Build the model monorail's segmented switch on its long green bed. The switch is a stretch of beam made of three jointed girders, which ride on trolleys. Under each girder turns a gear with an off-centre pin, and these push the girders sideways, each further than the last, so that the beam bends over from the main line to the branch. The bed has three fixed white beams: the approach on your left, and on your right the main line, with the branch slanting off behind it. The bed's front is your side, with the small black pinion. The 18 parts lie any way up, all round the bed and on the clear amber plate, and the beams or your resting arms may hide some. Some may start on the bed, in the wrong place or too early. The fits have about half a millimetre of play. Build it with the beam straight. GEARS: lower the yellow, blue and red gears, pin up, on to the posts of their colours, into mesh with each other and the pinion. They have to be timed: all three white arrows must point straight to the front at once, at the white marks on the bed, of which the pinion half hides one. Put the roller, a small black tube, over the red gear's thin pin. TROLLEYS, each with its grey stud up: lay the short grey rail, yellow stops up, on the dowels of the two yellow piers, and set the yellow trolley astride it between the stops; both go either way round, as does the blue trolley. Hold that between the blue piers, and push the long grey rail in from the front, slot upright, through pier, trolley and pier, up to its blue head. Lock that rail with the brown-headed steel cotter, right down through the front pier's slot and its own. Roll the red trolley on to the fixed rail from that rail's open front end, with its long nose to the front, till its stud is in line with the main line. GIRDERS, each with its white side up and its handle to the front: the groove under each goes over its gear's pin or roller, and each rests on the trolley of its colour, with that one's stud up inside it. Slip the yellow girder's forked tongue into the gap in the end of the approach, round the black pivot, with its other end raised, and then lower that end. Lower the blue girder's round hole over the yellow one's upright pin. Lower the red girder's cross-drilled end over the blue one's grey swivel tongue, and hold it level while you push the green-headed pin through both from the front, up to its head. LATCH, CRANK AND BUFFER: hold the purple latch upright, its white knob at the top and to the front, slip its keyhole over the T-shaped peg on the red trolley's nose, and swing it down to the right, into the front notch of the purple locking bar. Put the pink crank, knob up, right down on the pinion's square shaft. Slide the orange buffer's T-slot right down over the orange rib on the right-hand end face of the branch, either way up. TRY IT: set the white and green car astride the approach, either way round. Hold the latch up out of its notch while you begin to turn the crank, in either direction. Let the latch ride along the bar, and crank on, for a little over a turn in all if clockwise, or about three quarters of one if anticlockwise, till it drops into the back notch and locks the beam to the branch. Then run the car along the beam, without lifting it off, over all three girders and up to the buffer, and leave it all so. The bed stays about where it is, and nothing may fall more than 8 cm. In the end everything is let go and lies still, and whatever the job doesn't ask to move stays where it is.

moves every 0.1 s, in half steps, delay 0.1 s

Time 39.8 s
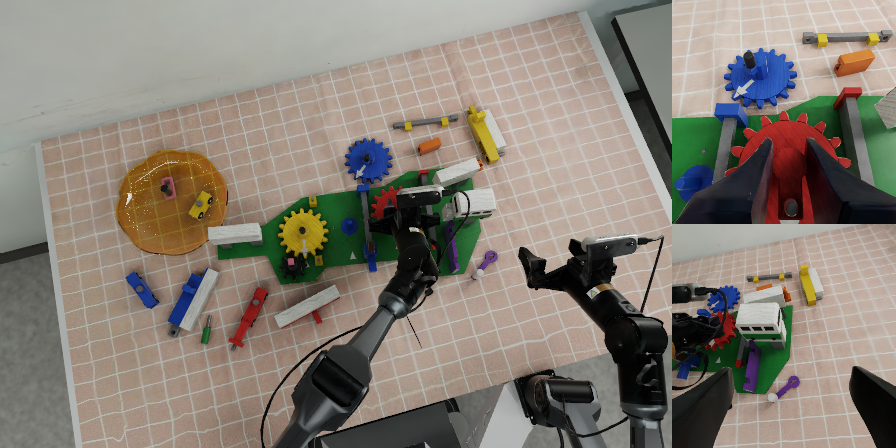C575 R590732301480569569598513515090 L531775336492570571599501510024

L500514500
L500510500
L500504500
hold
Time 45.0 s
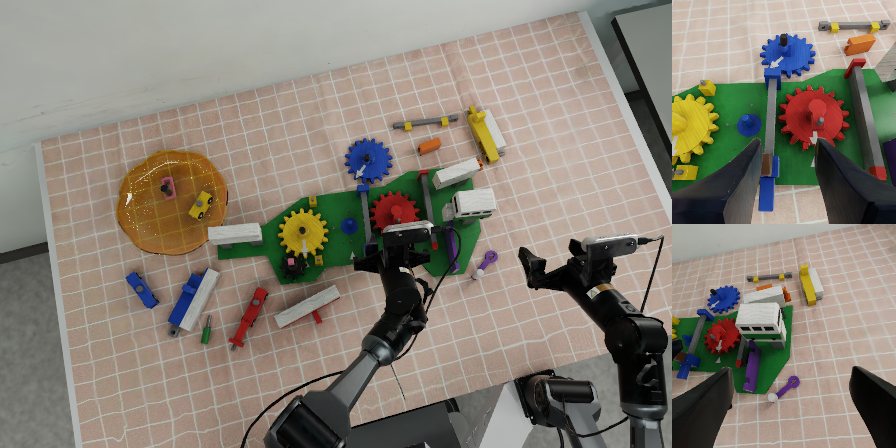C575 R590732301480569569598513515090 L522764313491572569599501511041

L482536458
L490532468
L499518481
L505508489
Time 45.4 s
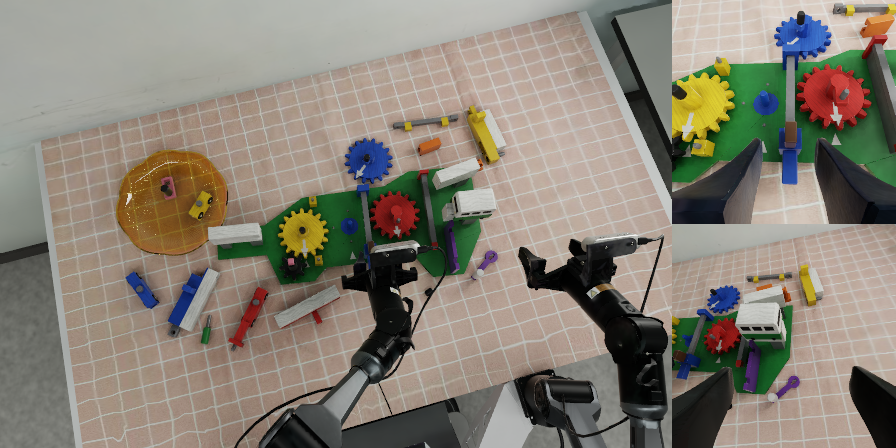C575 R590732301480569569598513515090 L517770306490571570599502512041

L508502494
L506502493
L505504495
L505504495
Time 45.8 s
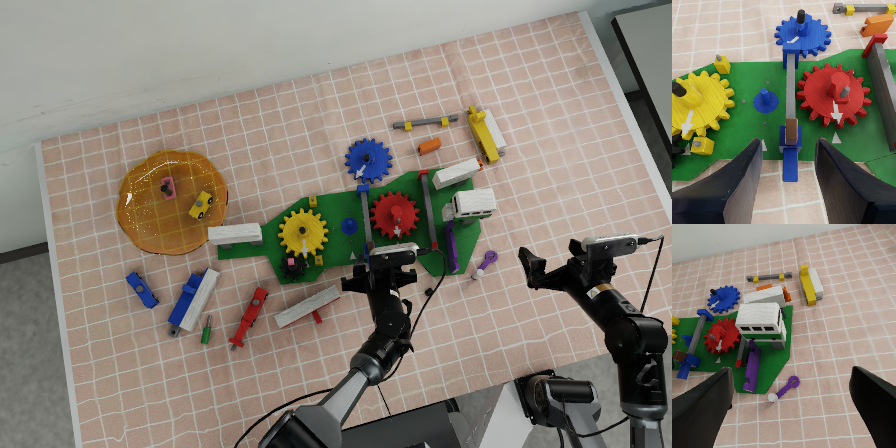C575 R590732301480569569598513515090 L517770306491571570599501512041

L505504495
L503504497
hold
hold
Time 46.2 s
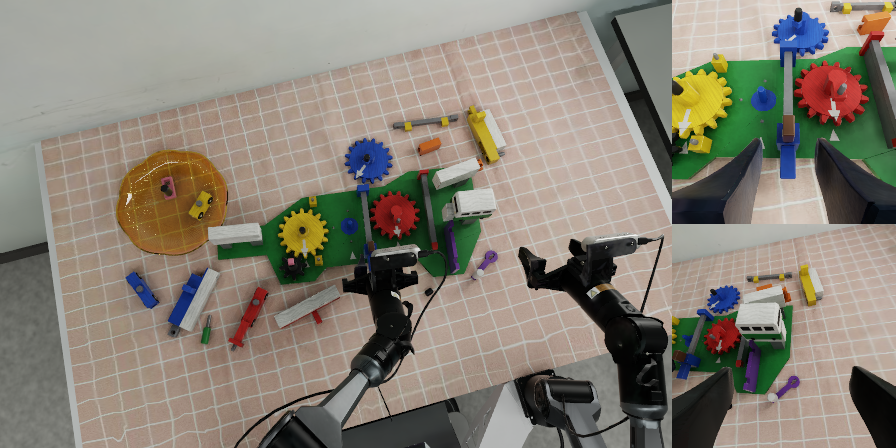C575 R590732301480569569598513515090 L518770305492571570599501511041

hold
L494514513500506500500
L491526527500510500500
L491534533500508500500
L486538536
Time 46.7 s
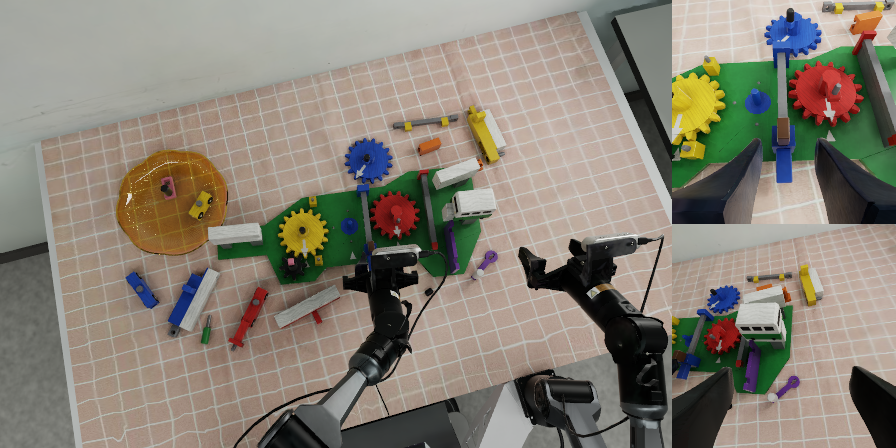C575 R590732301480569569598513515090 L519772308496570571600500506041

L490534528
L493526525
L496514522
L495510519
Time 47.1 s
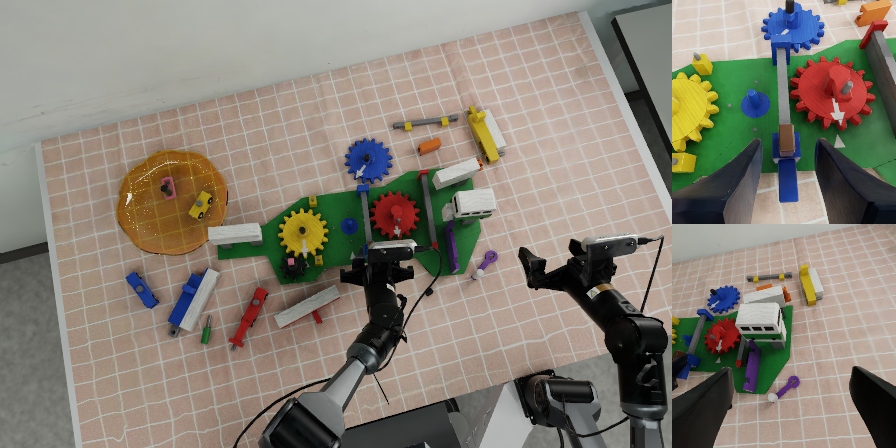C575 R590732301480569569598513515090 L518776310496571570600501505041

L494506515
L494504513
L495504511
L495502511
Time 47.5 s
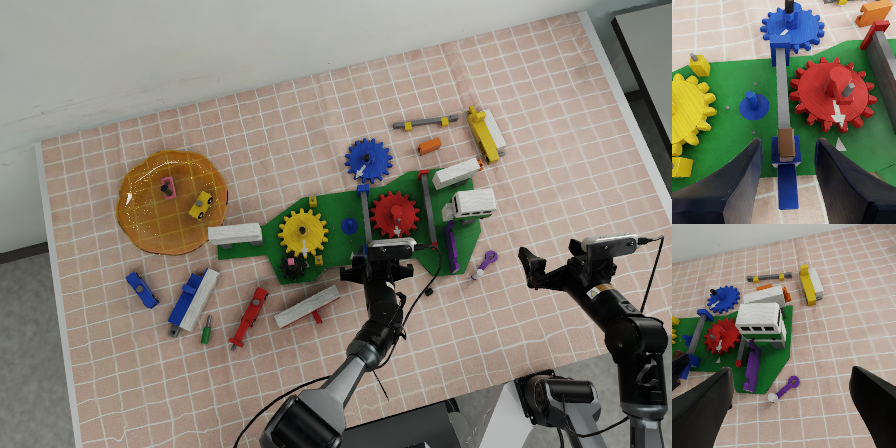C575 R590732301480569569598513515090 L518777311496571571600500505041

L495504509
L495502509
L496502507500498500460
L497502505500498500460
L498502501499500502475
